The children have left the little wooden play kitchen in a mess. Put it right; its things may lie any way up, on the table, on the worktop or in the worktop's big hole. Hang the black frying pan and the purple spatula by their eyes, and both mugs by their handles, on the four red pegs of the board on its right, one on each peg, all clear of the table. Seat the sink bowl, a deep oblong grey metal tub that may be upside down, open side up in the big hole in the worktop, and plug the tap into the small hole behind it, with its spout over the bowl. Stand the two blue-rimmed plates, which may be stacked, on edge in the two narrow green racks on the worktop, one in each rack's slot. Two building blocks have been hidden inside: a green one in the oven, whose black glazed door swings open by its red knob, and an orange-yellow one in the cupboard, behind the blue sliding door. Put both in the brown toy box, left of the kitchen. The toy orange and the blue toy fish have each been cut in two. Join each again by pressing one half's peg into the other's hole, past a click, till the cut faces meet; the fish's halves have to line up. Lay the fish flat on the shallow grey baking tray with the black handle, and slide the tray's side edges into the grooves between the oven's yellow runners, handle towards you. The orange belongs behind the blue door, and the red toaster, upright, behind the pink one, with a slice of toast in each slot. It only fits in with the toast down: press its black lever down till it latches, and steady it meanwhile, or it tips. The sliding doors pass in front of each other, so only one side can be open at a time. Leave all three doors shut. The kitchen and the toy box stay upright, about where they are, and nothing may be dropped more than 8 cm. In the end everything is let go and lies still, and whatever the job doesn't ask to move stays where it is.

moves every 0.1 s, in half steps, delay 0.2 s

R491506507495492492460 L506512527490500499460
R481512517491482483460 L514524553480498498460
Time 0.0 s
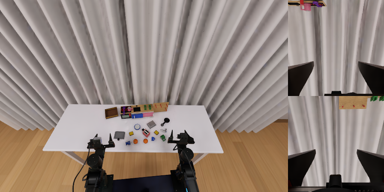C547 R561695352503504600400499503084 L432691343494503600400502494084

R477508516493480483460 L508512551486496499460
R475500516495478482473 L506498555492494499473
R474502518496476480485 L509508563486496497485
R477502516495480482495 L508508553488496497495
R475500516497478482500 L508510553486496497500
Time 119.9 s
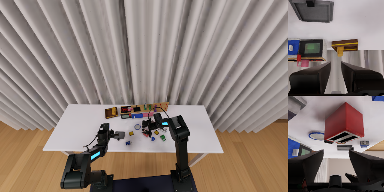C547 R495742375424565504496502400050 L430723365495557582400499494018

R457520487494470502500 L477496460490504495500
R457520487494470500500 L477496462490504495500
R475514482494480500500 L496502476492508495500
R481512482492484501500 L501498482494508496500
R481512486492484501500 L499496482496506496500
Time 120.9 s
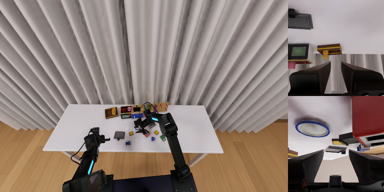C547 R480747376427566481528502404050 L416720353490563577401498489018

R487510485492490501500 L507496491498508494500
R489510483492492501500 L509496493498508494500
R495508484492494501500 L512496497498508496500
R499506486492496501500 L516498499498508496500
R501506486492498501500 L516500499500506496500
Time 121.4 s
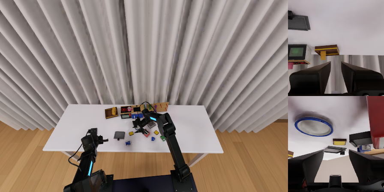C547 R477748376428566477533503406050 L414719351489564576401498488018

R501506486492498501500 L516500501500506496500
R501506486492498501500 L516500501500506494500
R501506486492498501500 L516500501500506494500
R501504490 L514500501500506496500
R500502494 L508500501
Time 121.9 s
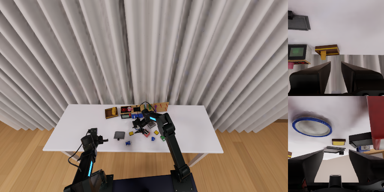C547 R477749376428565475534501406050 L414719351490564576401498489018

L506500500
hold
hold
hold
hold
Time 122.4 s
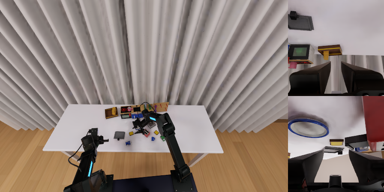C547 R477749375428564473535499406050 L415719351492564576400499491018

R488512495
R475522490
R465530487
R463530487
R474520496
R486512501
R494506504502504498489
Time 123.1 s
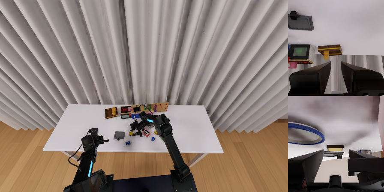C547 R471754372428564472536499407050 L415719351493564576400499491018

R498504504502502498489
R500504504502502496473
R502504504502502496479
R502504504502502496487
R502504504502502496488
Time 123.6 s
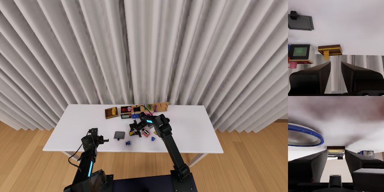C547 R470755371428563472535499406033 L415719351493564576400499491018

R502486502502500496488
R502470502
R500454500
R498446502
R498464500
R498482500
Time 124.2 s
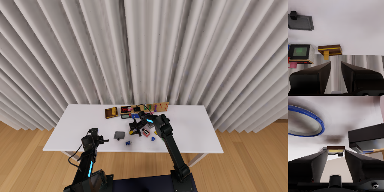C547 R470751372429565473534499406033 L415719351493564576400499491018

R498494498
R498496498
R498494500
R498494500
R498494500
R498494500
R498496500
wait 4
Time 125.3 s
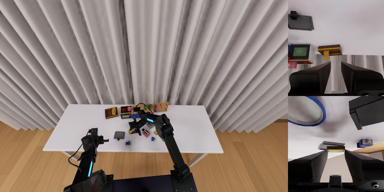C547 R470747372429565473535499406033 L415719351493564576400499491018

hold
R504496500491512493490
R508494501481524488490
R510494501475530482490
R514498503476532480490
R516498503476534478490
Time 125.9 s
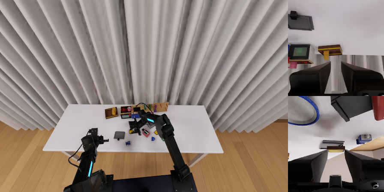C547 R470745371429565474527491404033 L415719351493564576400499491018

R518498501474534478490
R520498502474534478490
R522500502474532480490
R522500502474534480490
R524500504474534478490
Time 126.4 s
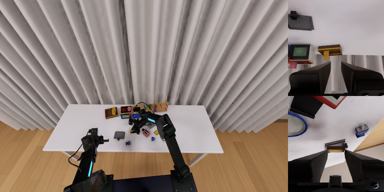C547 R473743371433570477501470405033 L415719351493564576400499491018

R526498504474534478490
R528498504474534478490
R528498504476534478490
R528498504476532478490
R528498504476532478490
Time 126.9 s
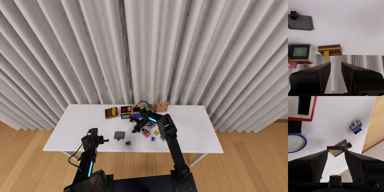C547 R478742371437575477473452416033 L415719351493564576400499491018

R530498504476534478490
R530498504476534478490
R530498504476534478490
R530500504476534478490
R532500505476532478490
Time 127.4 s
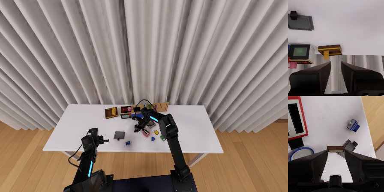C547 R483740370443579476448443437033 L415719351493564576400499491018

R532500505476532478490
R532502503476532478490
R532504501474532478490
R532504501474534478490
R532506501474534476490
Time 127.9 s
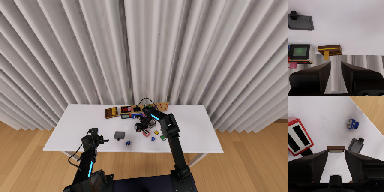C547 R488739370448581473428441464033 L415719351493564576400499491018

R532508501474532476490
R530508500476532476490
R532508501474532476490
R530508500474532476490
R532508499474532476490
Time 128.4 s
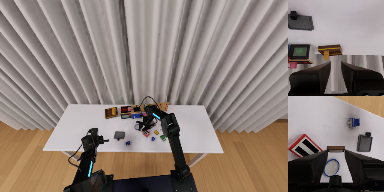C547 R493738370452582468415448495033 L415719351493564576400499491018

R530510498474532476490
R530508498474532476490
R528510498474532476490
R528510498472530476490
R526512498472530476490
